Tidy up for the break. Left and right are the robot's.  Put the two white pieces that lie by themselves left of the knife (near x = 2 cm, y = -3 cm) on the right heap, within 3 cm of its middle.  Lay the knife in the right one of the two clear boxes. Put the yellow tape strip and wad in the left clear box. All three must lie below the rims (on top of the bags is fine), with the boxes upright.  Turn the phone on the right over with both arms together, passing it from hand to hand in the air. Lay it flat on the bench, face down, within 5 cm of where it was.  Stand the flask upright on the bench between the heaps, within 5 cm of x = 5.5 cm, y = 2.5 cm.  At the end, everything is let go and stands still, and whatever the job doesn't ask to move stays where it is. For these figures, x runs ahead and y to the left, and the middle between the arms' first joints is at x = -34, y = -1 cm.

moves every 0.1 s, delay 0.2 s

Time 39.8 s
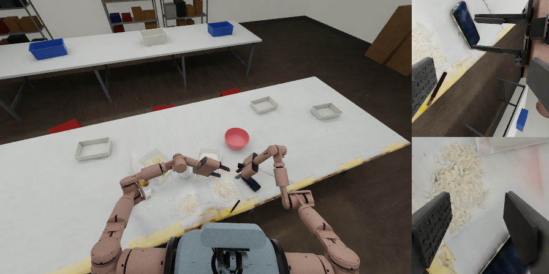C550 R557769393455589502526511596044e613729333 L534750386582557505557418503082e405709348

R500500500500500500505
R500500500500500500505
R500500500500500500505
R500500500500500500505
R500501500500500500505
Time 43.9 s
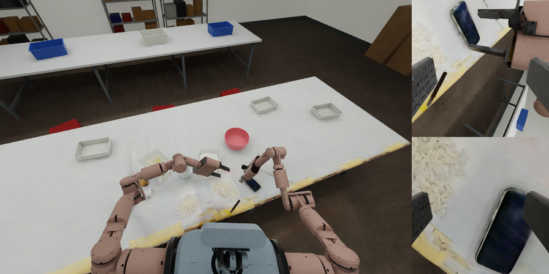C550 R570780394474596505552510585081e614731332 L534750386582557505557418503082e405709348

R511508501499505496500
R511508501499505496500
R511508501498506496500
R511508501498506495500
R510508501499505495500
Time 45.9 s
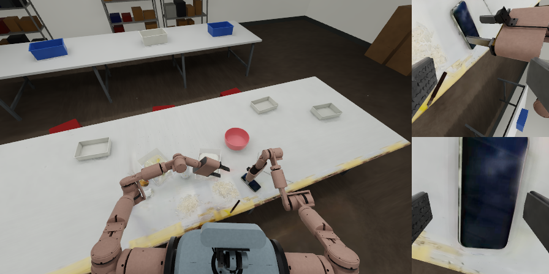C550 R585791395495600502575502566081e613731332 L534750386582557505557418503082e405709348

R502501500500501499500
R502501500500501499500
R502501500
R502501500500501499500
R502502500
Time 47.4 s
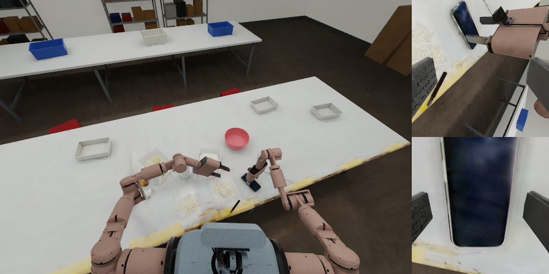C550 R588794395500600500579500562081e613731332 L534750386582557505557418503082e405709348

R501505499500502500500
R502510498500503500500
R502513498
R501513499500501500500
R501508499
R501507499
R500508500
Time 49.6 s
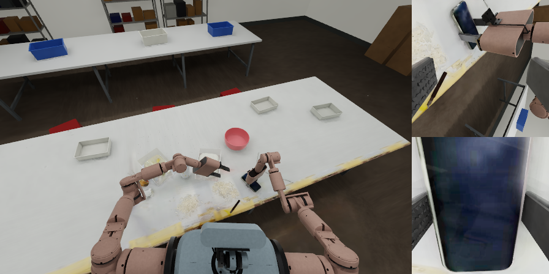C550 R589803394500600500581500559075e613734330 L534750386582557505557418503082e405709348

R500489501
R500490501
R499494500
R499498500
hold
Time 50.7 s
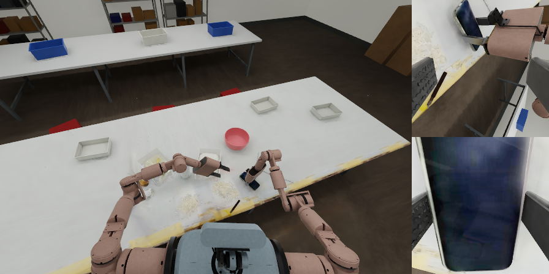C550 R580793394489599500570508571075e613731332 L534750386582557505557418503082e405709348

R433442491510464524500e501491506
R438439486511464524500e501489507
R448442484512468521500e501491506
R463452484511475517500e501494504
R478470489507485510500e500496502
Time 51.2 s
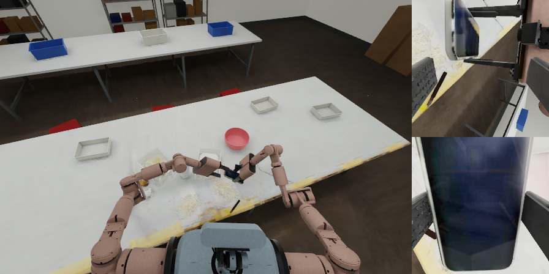C550 R550768390453588499514509599075e613727334 L534750386582557505557418503082e405709348

R492489496502495504500e500498501
R498497499
hold
hold
hold
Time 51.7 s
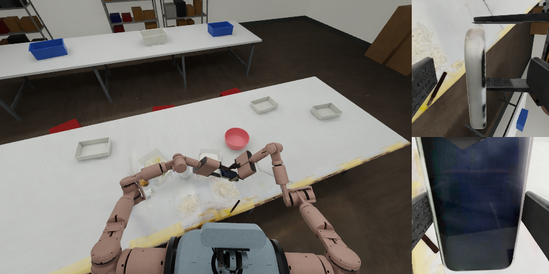C550 R542758387443582496494501600075e613726335 L534750386582557505557418503082e405709348

R500500500500500500490 L500500500500500500460
L500500500500500500460
L500500500500500500460
L500500500500500500462
L500500501500500500476
L500500500500500500492
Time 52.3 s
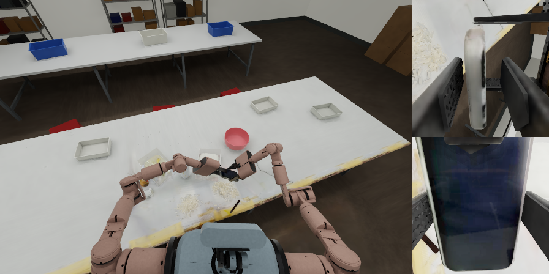C550 R542758387443582496494501600075e613726335 L534750386582557505557418503025e405709348

hold
hold
hold
R500500500500500500514
R500500500500500500508
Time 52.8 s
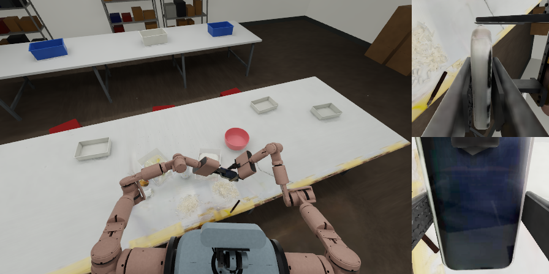C550 R542758387443582496494501600075e613726335 L534750386582557505557418504012e405709348

hold
hold
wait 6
R504494501e502497502
R511484501e506492505
R513481502e507491505
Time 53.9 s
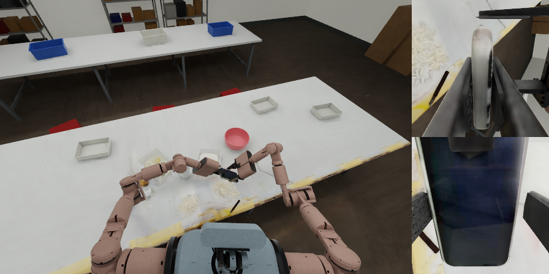C550 R542757387443582496494501600081e614725335 L534751386582558505558418503012e405710348

R508490501e504495503
R503497501
R500500500
hold
hold
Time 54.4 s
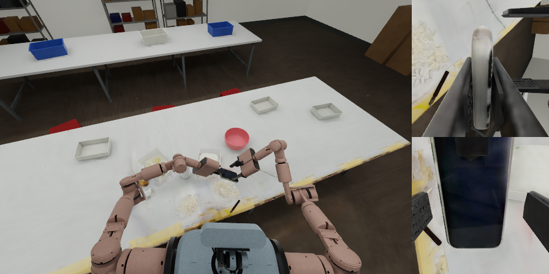C550 R546752387443582497494500600081e615723337 L534751386582558505558418503012e405710348

L500500501518513502500
L500500500537526504500
L500499500541529504500e506517495
L500499500541529504500e507521494
L502500498540529503500
L501500499541529503500
L500500499541529503500e506513495
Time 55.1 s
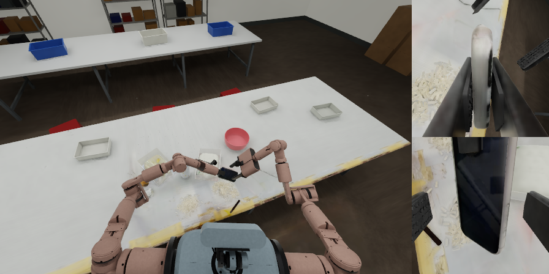C550 R546752387443582497494500600081e615723337 L533751387581559505544446428012e407715346

L500500500541529504500e508516494
L501500499540528503500
L501500499541529503500
L500500500541529504500
L500500500541529504500e508511496
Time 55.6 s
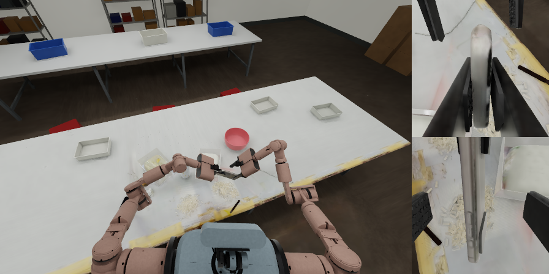C550 R546752387443582497494500600081e615723337 L533752386581558505492520402012e408719345

L500500500541529504500e509514495
L502500499540529503500
L501500499541529503500
L500500499541529503500
L500500500523516502500e503505498
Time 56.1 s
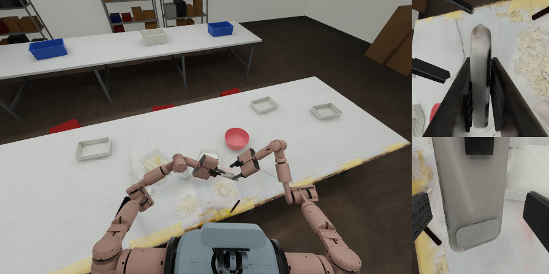C550 R546752387443582497494500600081e615723337 L533752386581558504447576463012e410722344

L500499501504503501500e505506498
hold
hold
hold
hold
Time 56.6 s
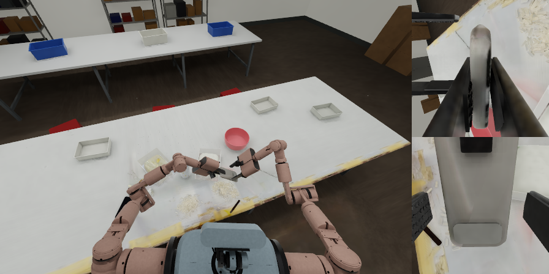C550 R546752387443582497494500600081e615723337 L533751386581558505442581497012e411722343

R498503500
R497506500
R496506499
R496505499 Le506510495
R496505499 Le507512495
R497505499
R497505499
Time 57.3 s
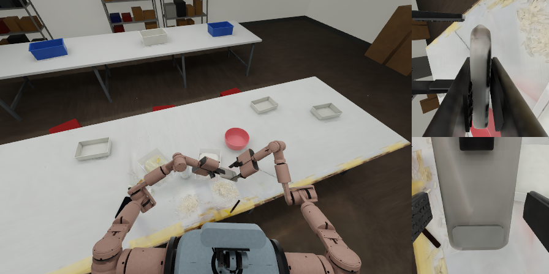C550 R544754387442582497495500600081e615724336 L533751387581559505441581496012e412724343

R497505500
R497504500
R498503499
R498503499 Le503506497
R498503500 Le503507497
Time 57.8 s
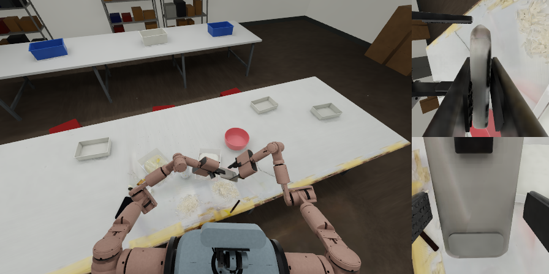C550 R543755387442582497495500600081e614725336 L533751386581559504442581496012e413725342

R498503500
R499502500
R499502499
R498502500
R498503500
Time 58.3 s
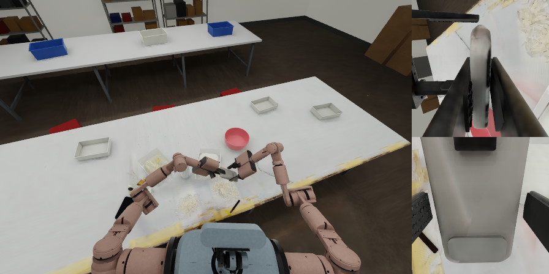C550 R542757387442582497495500600081e614726335 L533751386581559505442581496012e414726342

R499502500
R499502499
R498502500
R498502500
R499502500
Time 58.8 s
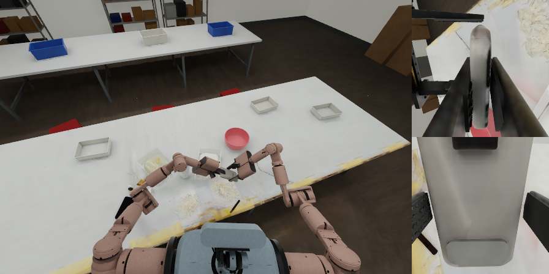C550 R541758387442582497495500600081e613726335 L533751386581559505442581496012e414726342

R499502500
R499502500500500500484
R500501499500500500484
R500500500500500500492
R500500500500500500492
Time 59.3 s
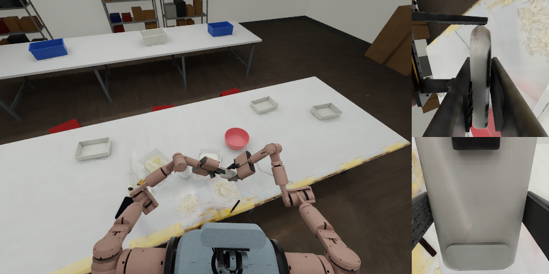C550 R541758387442582497495500600075e613726335 L533751387581559505441581496012e414726342

R500500500500500500492
L500500500500500500540
L500500499500500500540
L500501499500500500540
L500501500500500500532
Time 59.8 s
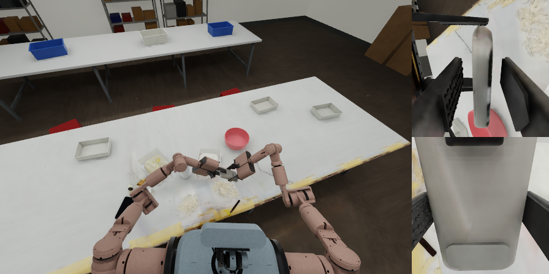C550 R541759387442582497495500600075e613726335 L533751387581558505442581496042e414726341

L500500500500500500517
hold
hold
hold
hold
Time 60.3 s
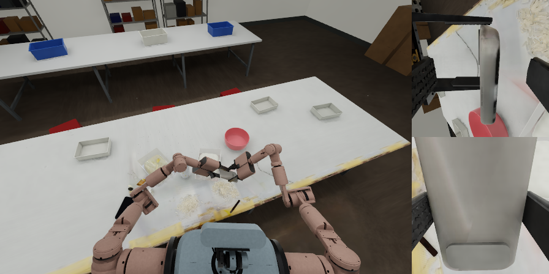C550 R541760387443582496495501600075e613727334 L533751386581558505442581496081e414726341

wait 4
R503503502499502499490e500500500
R513513507497508495490e502502499
R527525512493517491490e504505497
R541535516490525488490e506508495
R554542517489531485490e507510494
R564545516488534483490e508511493
R571546512488537482490e509511493
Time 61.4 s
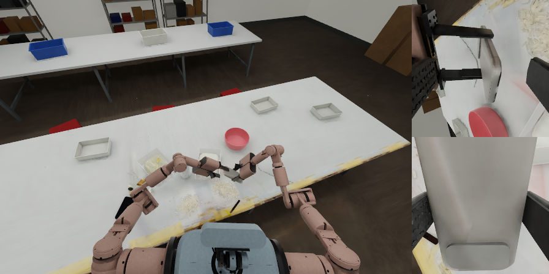C550 R554770392454589502525511596075e614729333 L533751386581558505442581496081e414726341

R573544507490538482490e510512492
R573539502492536483490e510512492
R569533498493533484490e508510493
R560526495494529486490e507508494
R546518494496522489490e505506495
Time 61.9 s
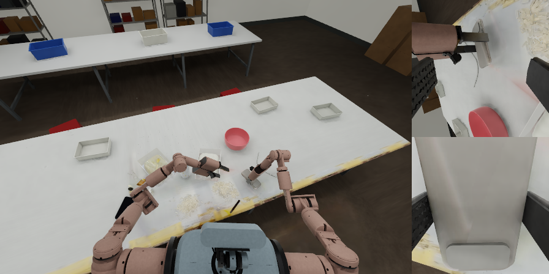C550 R590793395486599503582510556075e619734330 L533751386581558505442581496081e414726341

R528510496498512493490e504504497
R511504498500504497490e502502499
R502501500
hold
hold
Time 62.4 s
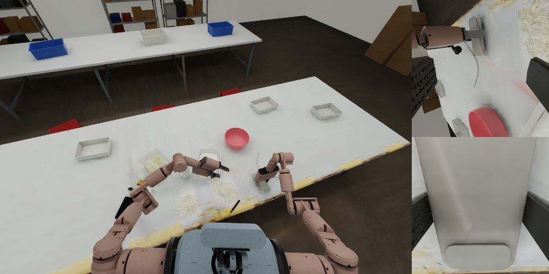C550 R606799393500600500595500532075e621737328 L533751386581558505442581496081e414726341

hold
R500503500
R500507500
R501508499
R500507499
R500505500
R500504500
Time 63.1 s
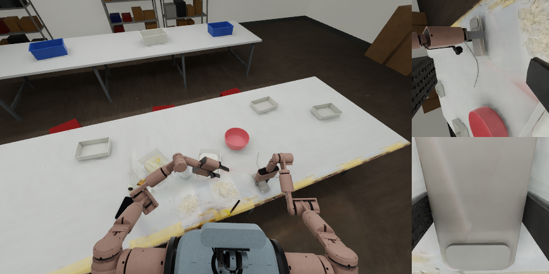C550 R606801394500600501595500531075e621737327 L533751386581558505442581496081e414726341

R500503500
R500502500
R500501500500500500514
R500501500500500500508
hold
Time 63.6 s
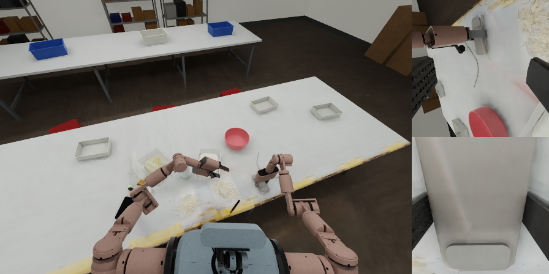C550 R606803393500600500595500531076e621738327 L533751386581558505442581496081e414726341

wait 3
R500496500
R500491500
R500489500
R500489501
R500489501
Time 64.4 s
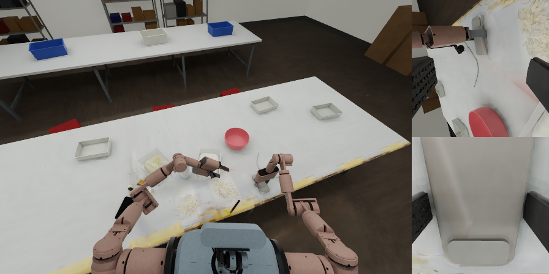C550 R606801393500600500595500531081e621737327 L533751386581558505442581496081e414726341

R500489500
R500488500500500500470
R500487500500500500470
R500492501500500500487
R500497501
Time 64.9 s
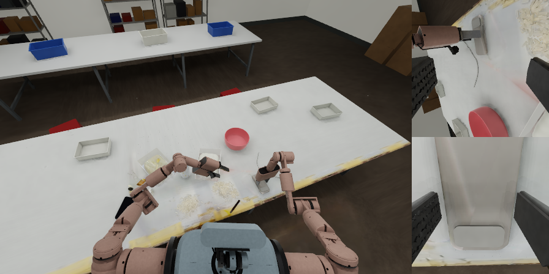C550 R606796393500600500595500532060e621736328 L533751386581558505442581496081e414726341

hold
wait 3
L499501501e500501500
L496502505498498501500e500499500
L493503508495495503500e501497502
L490504512493492504500e502495503
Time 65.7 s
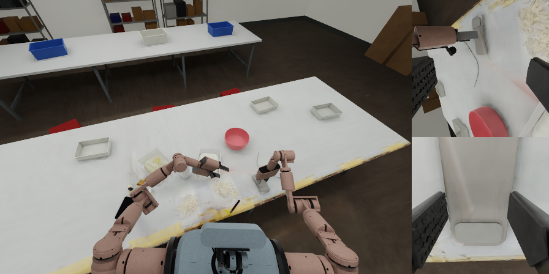C550 R606794393500600500595500532052e621735329 L533751387581558505442581496081e414726342

L486504516492490505500e503494503
L482505519490488506500e504493504
L479505522489486507500e505491505
L476505523488483507500e506489506
L473504523486481507500e506489506
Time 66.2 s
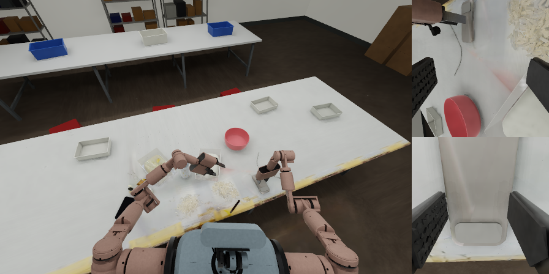C550 R606794393500600500595500532052e621735329 L525754395573568509438572469081e416723343

L470504523485479508500e507487507
L468502523485477508500e508486507
L466501522485476508500e508486507
L464500519485474508500e508485506
L463499517485473508500e507485506
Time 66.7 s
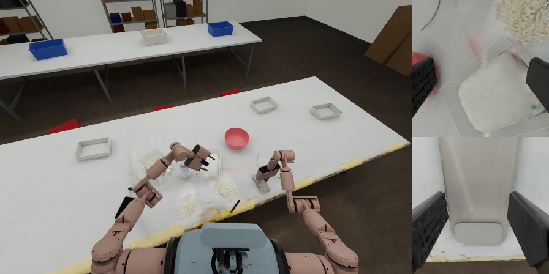C550 R606794393500600500595500532052e621735329 L511756406559580515448551432081e419718346

L462498514486473507500e508485506
L462496510486472507500e507486505
L463495507487472507500e508485505
L465494505488473506500e508485504
L467494502489474506500e507486504
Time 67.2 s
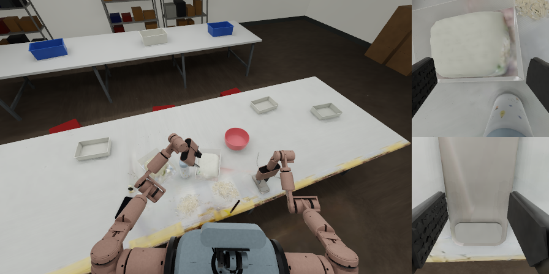C550 R606794393500600500595500532052e621735329 L489756414536592516491521403081e423710349

L469493500489475506500e507486504
L472493498490476506500e507487503
L476493496492478505500e506489502
L478493495494481504500e504492502
L481494495495484504500e504493501
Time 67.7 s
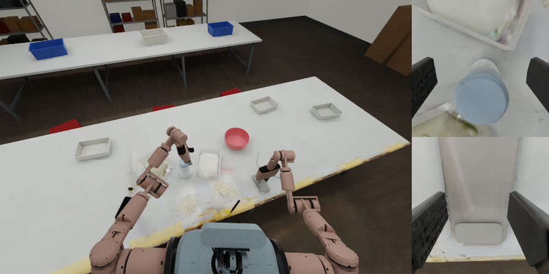C550 R606794393500600500595500532052e621735329 L475753414520597512532505405081e426704350

L486495496496488503500e504492501
L491496497497491502500e503493501
L494498499498495502500e503495501
L498499499e502497501
hold
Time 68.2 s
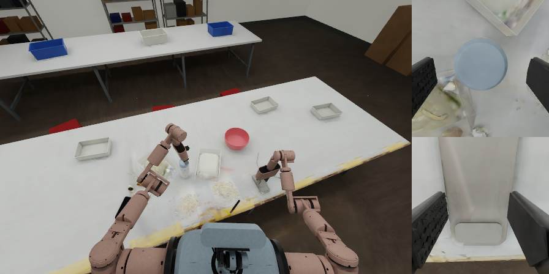C550 R606794393500600500595500532052e621735329 L467751412512599508554500416081e428701351

hold
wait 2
R497499500500497500500e500500500
R488497500501490500500e499500500
R475494500503480500500e498500500
R464492497504471500500e497499500
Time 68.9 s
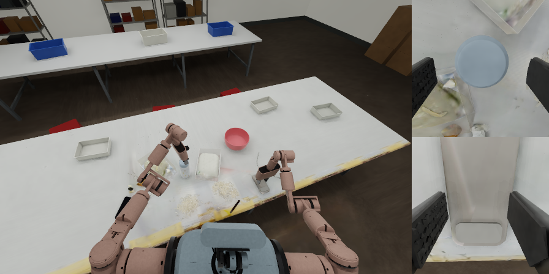C550 R605793393500600500593500537052e621735329 L466751412511599508555500416081e428700351

R454490493504463500500e496498500
R447491486504457499500e496497501
R444492478504452499500e496497501
R444495469503448498500e497497501
R447498460502447497500e497496502
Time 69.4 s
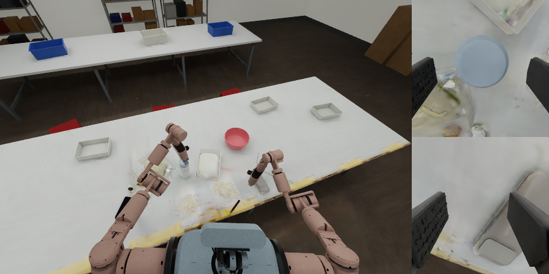C550 R584790389499600506554496584052e619734330 L466751412511599508555500416081e428700351

R453501453500447497500e497496502
R462505448499450497500e498496502
R471507447498454497500e499496502
R480507450497459496500e499496502
R488507457497466497500e498496502
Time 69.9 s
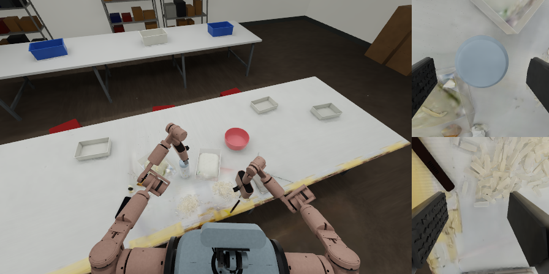C550 R560790367497600504463495593052e618732330 L466751412511599508555500416081e428700351

R493506467498475498500e500497501
R497504480499486498500e500498501
R499501493499494499500e499499501
hold
hold
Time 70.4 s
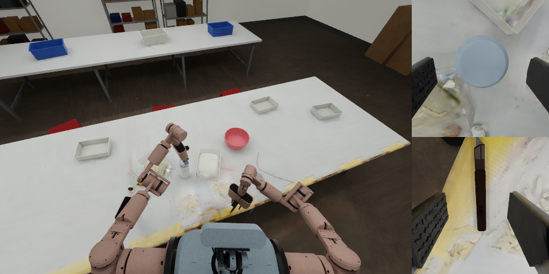C550 R554793351500600500425500566052e618730331 L466751412511599508555500416081e428700351

hold
hold
R501504501500500500495
R502509503500500500495
R503511504500500500491
R504512504500500500491
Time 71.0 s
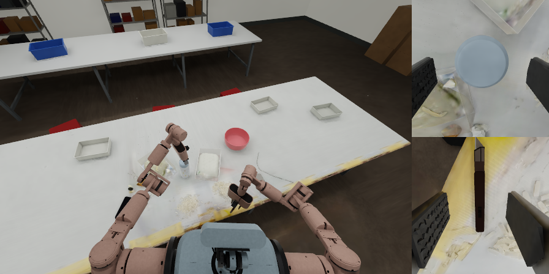C550 R554793351500600500424500565048e618731331 L466751412511599508555500416081e428700351

R503512503500500500491
R503512502500501500491
R502511501500501500491
R501510501500500500493
R501508500
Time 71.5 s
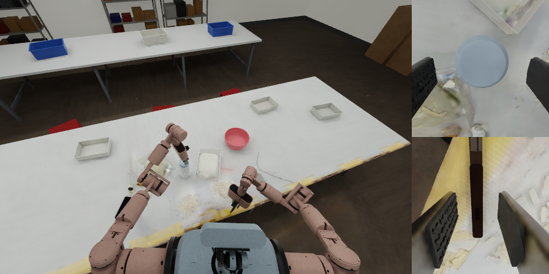C550 R555799353499600500424499565033e619732330 L466751412511599508555500416081e428700351

R501507500
R501505500
R500503500
R500502500
R500503500
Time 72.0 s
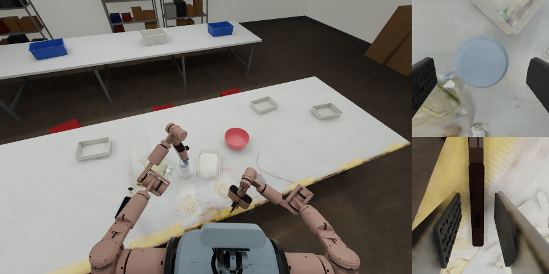C550 R555802353499600500424499565028e620734329 L466751412511599508555500416081e428700351

R500502500500500500495
R500501500500500500495
R500500500500500500491
R500500500500500500491
R501500500500500500491
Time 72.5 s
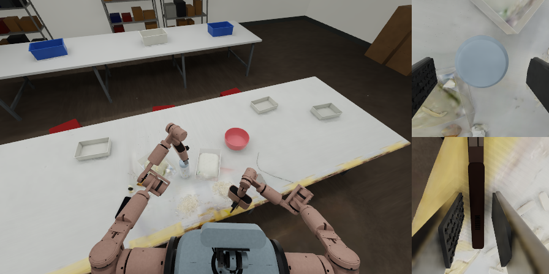C550 R555803353499600500424499565022e620734328 L466751412511599508555500416081e428700351

R500500500500500500492
R500500500500500500494
R500500500500500500495
R500500500500500500495
R500500500500500500495
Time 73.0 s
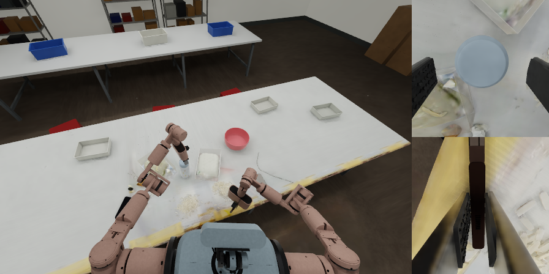C550 R555803353499600500424499565011e620734328 L466751412511599508555500416081e428700351

R500496500500500500505
R500491500
R500489500
R500489500
R500489500
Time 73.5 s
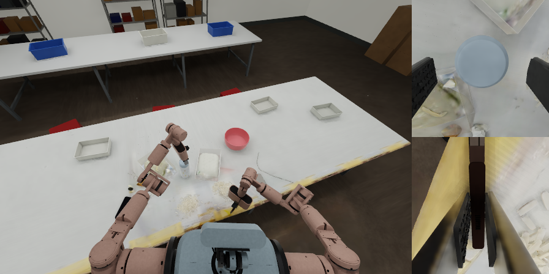C550 R556802352500600500424500565011e620733329 L466751412511599508555500416081e428700351

R500488501
R500488501
R500489500
R499489500
R500489500
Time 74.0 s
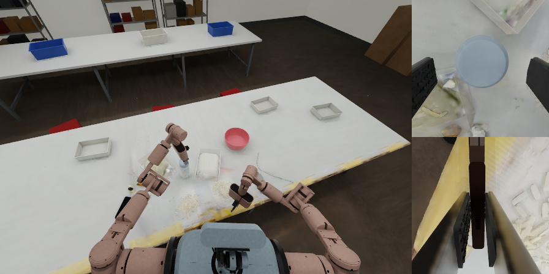C550 R556796353500600500424500565011e620731330 L466751412511599508555500416081e428700351

R500493500
R500497501
hold
hold
hold
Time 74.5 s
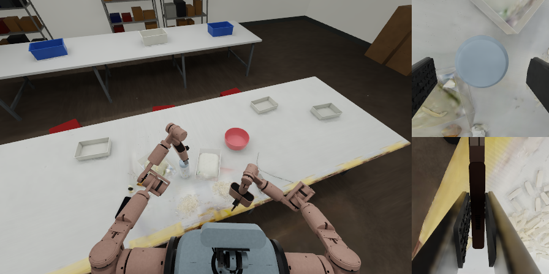C550 R556793353500600500424500565011e619729332 L466751412511599508555500416081e428700351

hold
R493498514504505501500e495496502
R476489550513516504500e485487508
R459474592523527509500e474475514
R451456617530532513500e467466517
R454442619531530515500e465463515
R464439599527523513500e469466511
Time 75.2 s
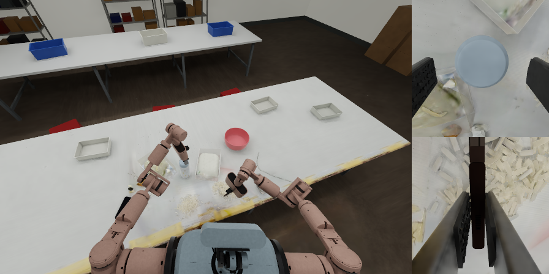C550 R545785379495597524447477582011e613724335 L466751412511599508555500416081e428700351

R478455562518514509500e479477506
R490479524507505504500e491490502
R497495505
hold
hold
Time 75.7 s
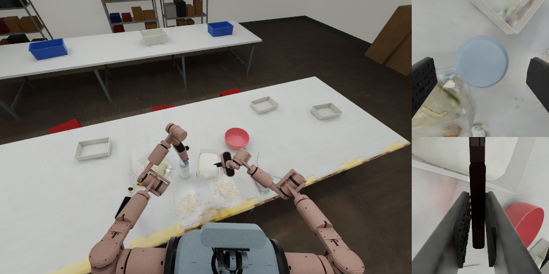C550 R533765414492582556478444580011e602712340 L466751412511599508555500416081e428700351

hold
R494504503502501501500e495502498
R480514511506504503500e482507494
R463524516510506505500e467511488
R452527515512505506500e459512483
R452523508511502505500e461510482
